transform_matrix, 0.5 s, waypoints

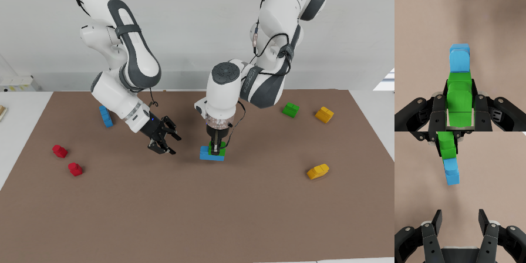R 567 -82 118, 21 65 -73, 95 -31 0, 62. L 587 65 121, 3 1 -100, -99 15 -3, 31. Camera 989 -29 791, -59 4 -81, 3 100 2
right matrix: 0.229 0.950 0.212 0.567 0.690 -0.312 0.654 -0.082 0.687 -0.004 -0.726 0.118; gripper: 0.062
left matrix: -0.152 -0.988 0.030 0.587 -0.988 0.153 0.015 0.065 -0.019 -0.028 -0.999 0.121; gripper: 0.031

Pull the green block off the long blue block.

right matrix: 0.230 0.951 0.207 0.589 0.695 -0.309 0.649 -0.021 0.681 -0.005 -0.732 0.050
left matrix: -0.311 -0.950 -0.001 0.610 -0.950 0.311 -0.001 0.043 0.001 0.001 -1.000 0.078; gripper: 0.000
